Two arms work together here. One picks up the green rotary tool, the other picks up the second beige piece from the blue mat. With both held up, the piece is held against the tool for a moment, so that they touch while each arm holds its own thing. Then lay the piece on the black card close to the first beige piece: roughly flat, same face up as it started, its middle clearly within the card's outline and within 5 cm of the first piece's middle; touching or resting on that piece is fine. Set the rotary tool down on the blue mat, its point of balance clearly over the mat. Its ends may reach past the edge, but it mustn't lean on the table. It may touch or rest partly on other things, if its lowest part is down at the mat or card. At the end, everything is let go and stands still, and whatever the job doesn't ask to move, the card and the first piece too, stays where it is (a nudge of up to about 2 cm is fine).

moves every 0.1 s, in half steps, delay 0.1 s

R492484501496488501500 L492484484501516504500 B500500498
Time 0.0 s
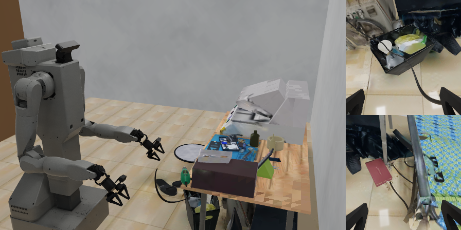C519 R437755624572561466470483406089e296724680 L482759763575564484467515407089e337724804 E500536

R482470491493480504500 L483466468503530508500
R473458482487474506500 L483452468504538507492
R471458476485474507500 L489446474506536504492
R472456478487474506500 L489448474504536507490
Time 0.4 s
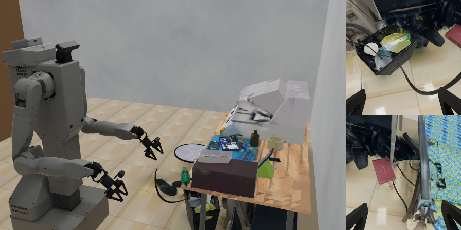C519 R435749627575562475485479403089e290722671 L478754756566569470448513416083e341722814 E500536

R472456480487474506500 L487450468504536507495
R475458487487474506500 L487448466504536507492
R474460485487472506500 L487448467504538507495
R475458483487472504495 L489446468504538505492
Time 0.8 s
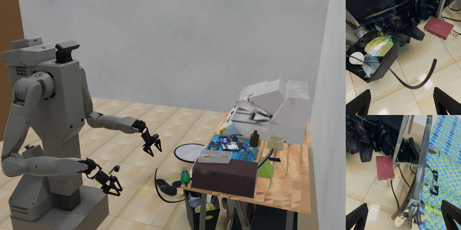C519 R430741625576563485505472404089e283716654 L474746749551574456427511432073e353717827 E500536

R475454481487474504495 L492446471506536504495
R476454485487474504500 L490446470504536505493
R477454489487472504500 L489446466504538507495
R478456486487472504500 L490446465504536505492
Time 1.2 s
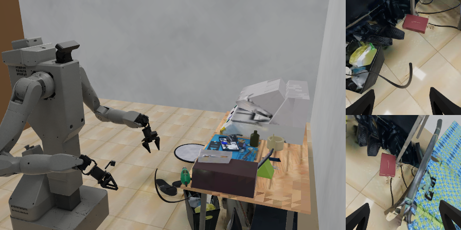C519 R426732625576565496524466409084e277708639 L469738742533578446411507454063e367709837 E500536

R478454486487472504500 L496444468504536505495
R478454486489472504500 L493444466502536506493
R478452486489472504500 L490446465502538506495
R478454486487474506500 L495446466504536501493
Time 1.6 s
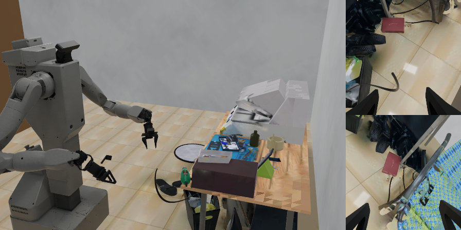C519 R422725626573567507544460419084e274697625 L465728734513580441402501480054e382699842 E500536

R478452486487474504500 L494446464507536496500
R481450487489472504494 L494446464506534487494
R479452488489472504494 L494444464507534483500
R479454488487474504500 L490448463507534483495
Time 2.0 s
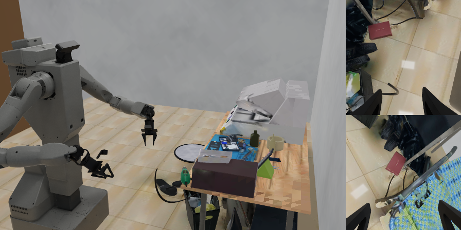C519 R417717626569571516560457433080e272686614 L462720727501583444400504505046e395691841 E500536

R481452487489474504500 L486444458507536483500
R480452492489472506500 L488442458507536483495
R482450489489472504500 L488444458507536483500
R482448489489472504500 L485444456505536484495
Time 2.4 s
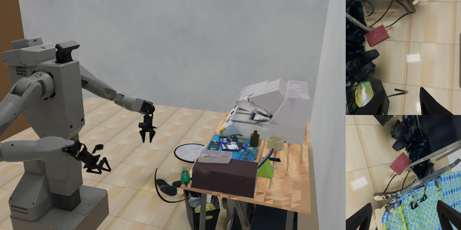C519 R413709626562575524574455449079e271675605 L459712721496586450405512529041e404684838 E500536

R482450489489472504500 L485444454505538484500
R480454492489472504500 L480446452507538483494
R480452492489472504500 L481446449507538483500
R480452492489472504495 L482444451505538484495
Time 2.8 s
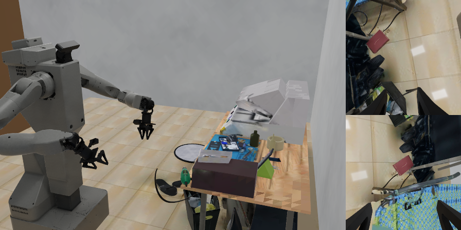C519 R409700625554579530583455468079e271663599 L456703714493590456417519553034e413678832 E500536

R482450491489474504495 L481444449505538484500
R483452493489474504500 L480446452508536485495e547454457
R482452496489472504500 L480448452508536485500e547448459
R483452493489472504500 L483444455505536484495
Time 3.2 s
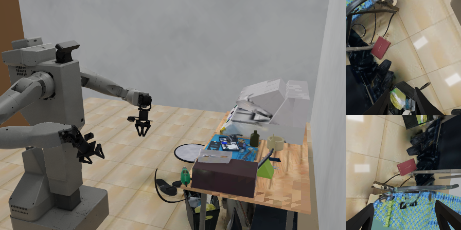C519 R404692625545583534589457489074e272654594 L452695707491593464435522572028e421671825 E500536

R485450492489474504500 L485440454505536484500
R493466492494486502500 L488466470503522491500
R502480493 L492488482501508496500e515480487
R503494497 L496502493e506488500
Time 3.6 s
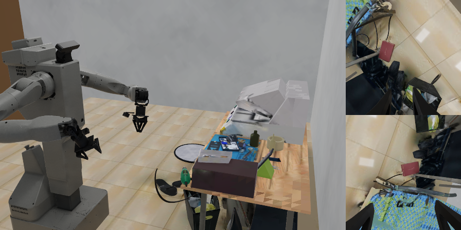C519 R401685624537586535591459504074e273646592 L450686700492594467452525584025e427664818 E500536

R503496497 L498504501
R503496497 L502496499
R503492495 L501494497
R501494497
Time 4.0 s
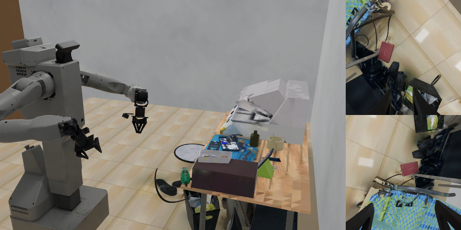C519 R401685624537586535591459504074e273646592 L449687700492594468452524584025e427663819 E500536

hold
hold
E499608
E499608
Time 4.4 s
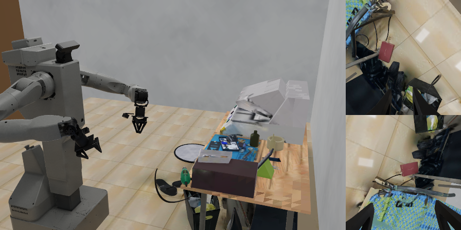C519 R401685624537586535591459504074e273646592 L449687700492594468452524584025e427663819 E500538

E500566
E500513
hold
hold
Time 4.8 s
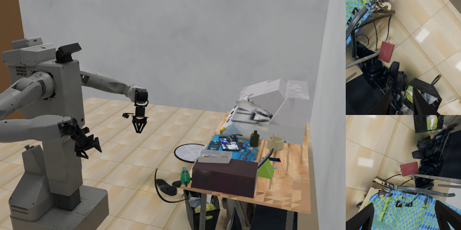C519 R402685624538586535591459504074e274646591 L449687700492594468452524584025e427663818 E500557

B505501500
B510501500
B515502500
B519502500
B520503500
B520503500
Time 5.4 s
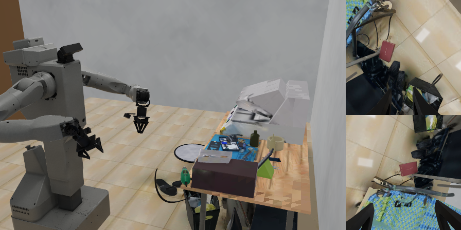C519 R404685624538586536591458504074e276646591 L452687699492594468452524584025e430663818 E500557

B520503500
B520503500
B520503500
B520503500
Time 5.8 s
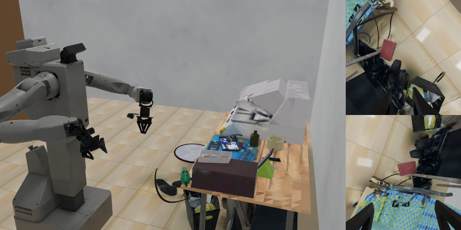C519 R409685622538586536591458504074e281646590 L457687698492594468452524584025e435663817 E500557

B520503500
B520503500
B520503500
B520503500
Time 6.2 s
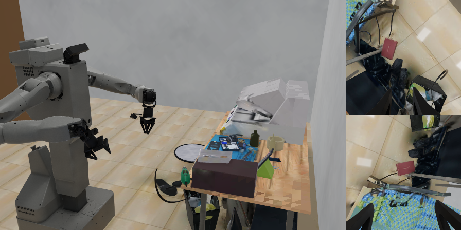C519 R414685621538586536591458504074e286646588 L462687697492594468452524584025e440663815 E500557

B520503500
B520503500
B520503500
B520503500
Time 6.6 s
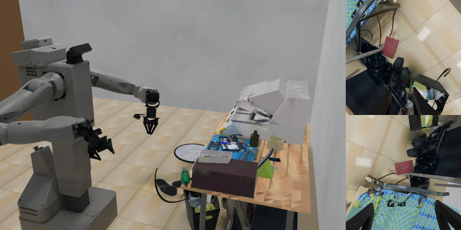C519 R419685620538586536591458504074e291646587 L467687695492594468452524584025e444663814 E500557

B520503500
B520503500
B520503500
B520503500
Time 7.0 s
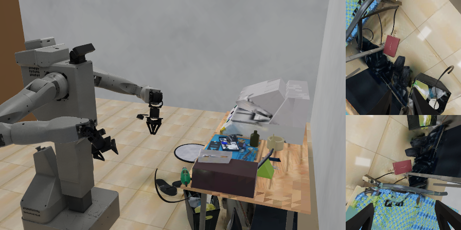C519 R424685619538586536591458504074e296646586 L471687694492594468452524584025e449663813 E500557

B520503500
B520503500
B519503500
B519504500
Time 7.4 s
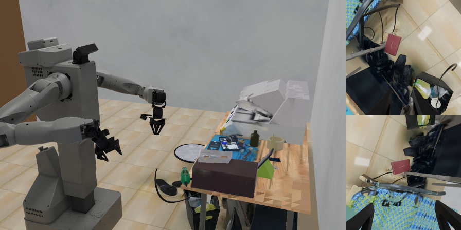C519 R429685618538586536591458504074e300646585 L476687693492594468452524584025e454663812 E500557

B519504500
B520504500
B520503500
B520503500
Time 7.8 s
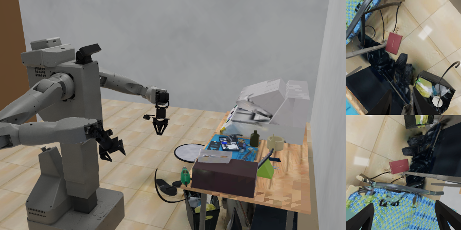C519 R433685617538586536591458504074e305646584 L481687692492594468452524584025e459663811 E500557

B520503500
B520503500
B520503500
B520503500
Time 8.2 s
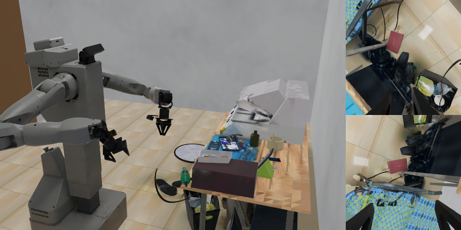C519 R438685616538586536591458504074e310646583 L486687691492594468452524584025e464663810 E500557

B520503500
B520503500
B520503500
B520503500
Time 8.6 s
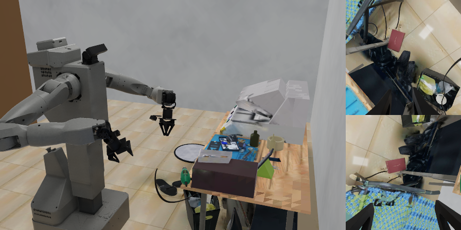C519 R443685615538586536591458504074e315646582 L490687690492594468452524584025e468663809 E500557

B520503500
B520503500
B520503500
B520503500
